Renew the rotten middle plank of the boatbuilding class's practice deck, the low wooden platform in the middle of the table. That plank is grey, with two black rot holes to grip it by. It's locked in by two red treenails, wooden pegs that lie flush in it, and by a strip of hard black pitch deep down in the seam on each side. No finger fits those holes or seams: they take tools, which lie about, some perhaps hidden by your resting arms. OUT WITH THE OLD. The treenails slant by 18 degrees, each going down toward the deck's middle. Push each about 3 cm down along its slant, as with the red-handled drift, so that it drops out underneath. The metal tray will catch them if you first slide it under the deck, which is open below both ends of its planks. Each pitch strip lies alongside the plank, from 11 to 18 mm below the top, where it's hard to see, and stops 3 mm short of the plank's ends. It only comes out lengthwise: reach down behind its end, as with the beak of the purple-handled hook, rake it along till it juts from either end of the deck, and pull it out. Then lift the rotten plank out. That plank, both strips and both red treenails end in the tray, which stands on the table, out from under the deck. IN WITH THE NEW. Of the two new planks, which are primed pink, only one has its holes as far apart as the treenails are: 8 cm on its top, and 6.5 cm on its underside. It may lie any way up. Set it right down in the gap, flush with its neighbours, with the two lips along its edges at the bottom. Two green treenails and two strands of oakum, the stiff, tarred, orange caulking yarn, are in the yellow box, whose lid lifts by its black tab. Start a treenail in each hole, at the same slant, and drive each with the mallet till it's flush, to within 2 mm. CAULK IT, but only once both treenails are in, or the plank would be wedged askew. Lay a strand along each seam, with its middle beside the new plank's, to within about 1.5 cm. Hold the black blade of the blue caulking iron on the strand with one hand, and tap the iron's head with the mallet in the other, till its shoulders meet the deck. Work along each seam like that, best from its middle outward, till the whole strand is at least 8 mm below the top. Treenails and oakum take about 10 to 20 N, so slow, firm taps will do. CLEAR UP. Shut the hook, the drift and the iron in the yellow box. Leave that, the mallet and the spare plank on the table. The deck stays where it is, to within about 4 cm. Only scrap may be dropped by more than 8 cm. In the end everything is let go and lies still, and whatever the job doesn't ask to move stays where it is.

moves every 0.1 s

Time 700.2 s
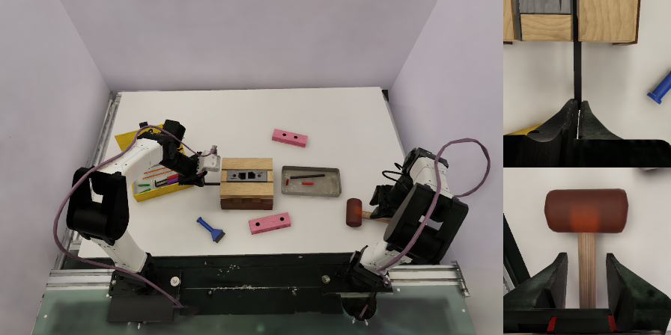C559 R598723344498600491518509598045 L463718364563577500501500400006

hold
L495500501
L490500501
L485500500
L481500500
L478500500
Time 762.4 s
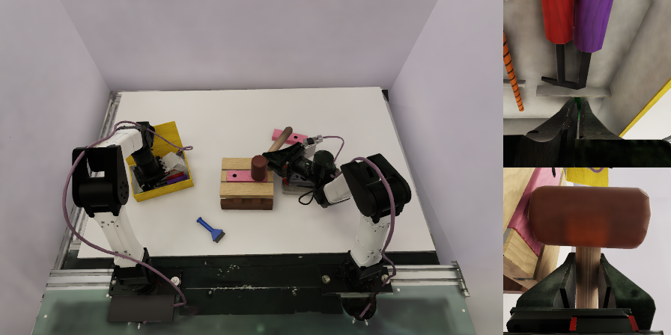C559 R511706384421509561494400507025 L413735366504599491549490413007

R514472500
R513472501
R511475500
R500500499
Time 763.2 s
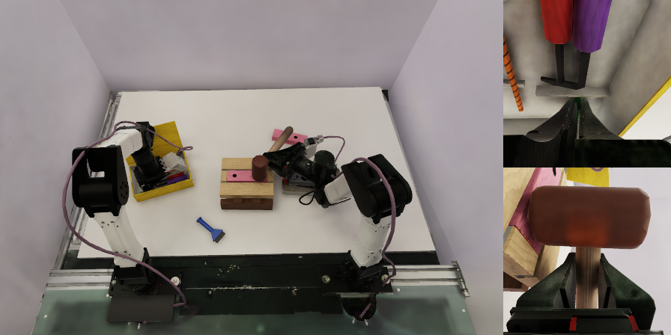C559 R512705384421509561494400507025 L413735366504599491549490413007

R512472501500501499490
R512473501
R509475500
R507482500
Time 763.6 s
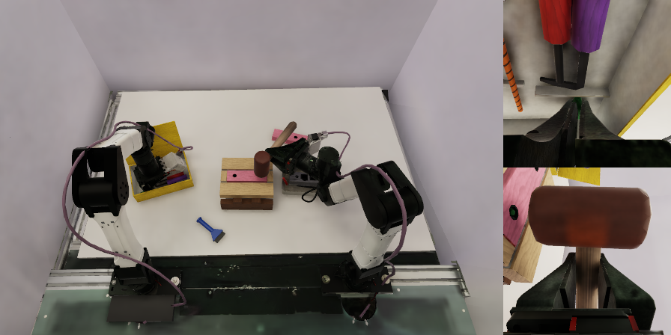C559 R514699384422508562494400505025 L413735366505599491549489413007

R505490500
R505490500
R504486500
R504484501
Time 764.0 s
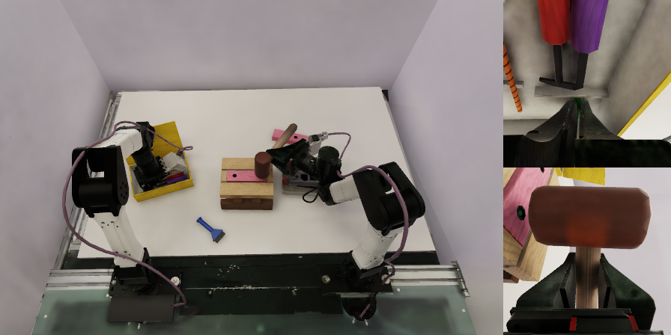C559 R514701383422512562492401509025 L413734366505599491549489413007

R503485501
R503485501
R503485501502499501490
R502486501503499501490
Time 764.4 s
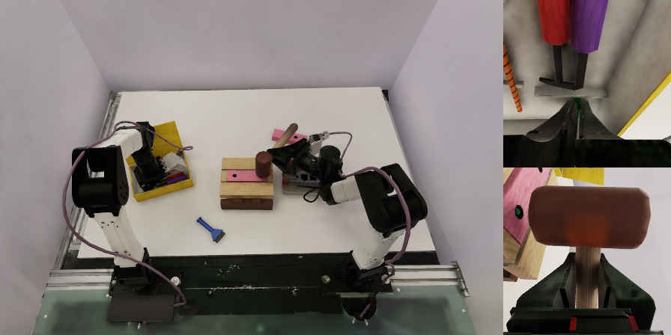C559 R515699383422511562492401509025 L413734366505599491549489413007

R500489502503499501490
R499494502
R499498501
hold
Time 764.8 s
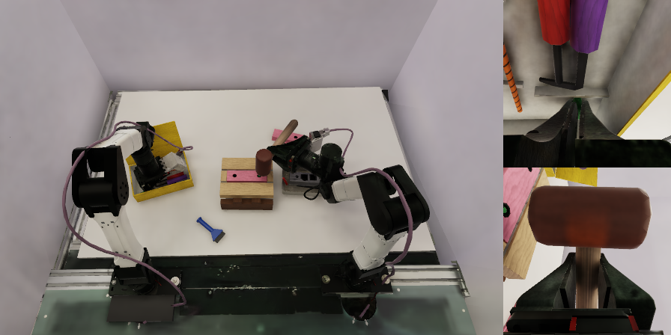C559 R515697383421509561493400506025 L413734366505599491549489413007

hold
hold
hold
R513501497500503500490 L500487500
R526501494500505500490 L500474500
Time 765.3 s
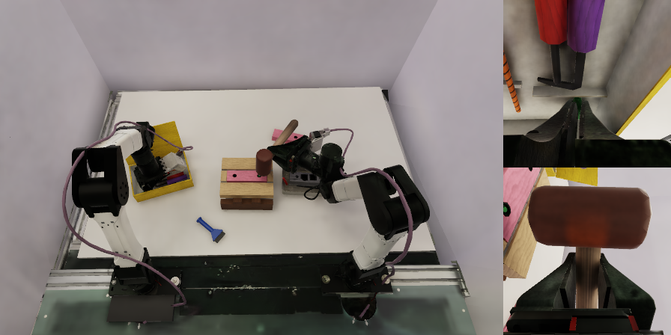C559 R516696384422509562493400506025 L413734365506599489548488413007

R548500487499509500490 L500460501
R564502479499512500490 L499450506
R572503474499513500490 L512441510510493497494
R573505472498512500490 L526437508516486494494
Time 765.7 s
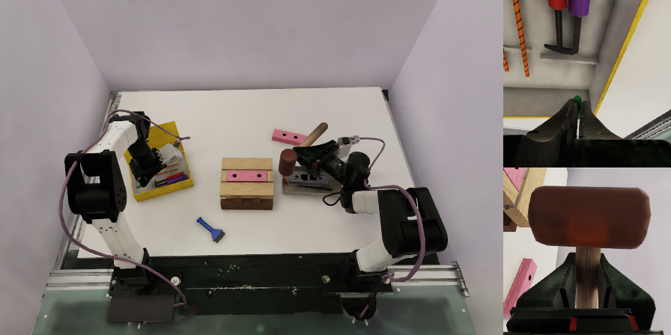C559 R538693381433507574495400505025 L415721366508600494550491414006

R565509472497510499490 L541433508522478489494
R557512472495507500490 L551429512527474486494
R541515475494504500490 L556430516530470484494
R529517477493501501490 L556432520531468483494
